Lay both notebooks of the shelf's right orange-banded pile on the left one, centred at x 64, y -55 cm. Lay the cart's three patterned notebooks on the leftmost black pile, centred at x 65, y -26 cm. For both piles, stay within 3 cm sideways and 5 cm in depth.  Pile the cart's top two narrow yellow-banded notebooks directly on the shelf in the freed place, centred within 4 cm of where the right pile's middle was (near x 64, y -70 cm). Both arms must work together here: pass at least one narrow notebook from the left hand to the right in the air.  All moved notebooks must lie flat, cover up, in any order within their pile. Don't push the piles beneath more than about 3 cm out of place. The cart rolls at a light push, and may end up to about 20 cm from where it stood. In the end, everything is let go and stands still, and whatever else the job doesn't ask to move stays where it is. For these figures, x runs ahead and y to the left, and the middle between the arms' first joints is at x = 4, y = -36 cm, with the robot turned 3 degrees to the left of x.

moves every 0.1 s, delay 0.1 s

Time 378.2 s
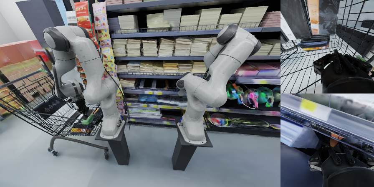C536 R617668502537556574411543513042e637533405 L367676407519592465593472476001e407515402

R514480505504503484500
R515480504504503484500
R515480503505502484500
R515480503505502484500
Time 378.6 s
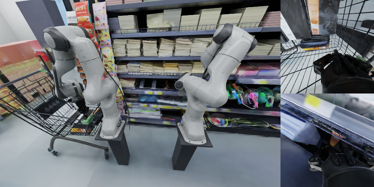C536 R616665502542550576416552513042e632531407 L367676407519592465593472476001e407515402

R516480502504503484500e473488509
R516481502504503484500e473488510
R516481502504503484500
R516481501504503484500
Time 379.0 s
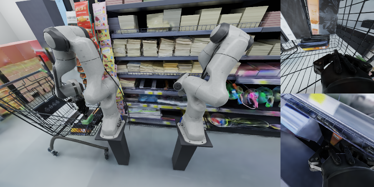C536 R616663502545545577420559513042e629530409 L367676407519592465593472476001e407515402

R517481500504503484500
R517482499504503484500
R517482499504503485500
R518482498503503485500e477492508
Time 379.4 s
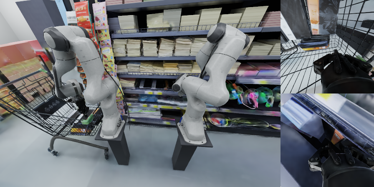C536 R616661503549538579427567513042e626530411 L367676407519592465593472476001e407515402

R517483498503503485500e476492508
R517484498502503485500
R518484497502504485500
R518485497502504485500
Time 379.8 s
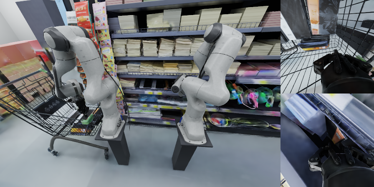C536 R616659503551533580433573512042e622529414 L367676407519592465593472476001e407515402

R518485497502504485500
R518486496501504485500e483497507
R518488496500504486494e482496507
R518489496500503486494
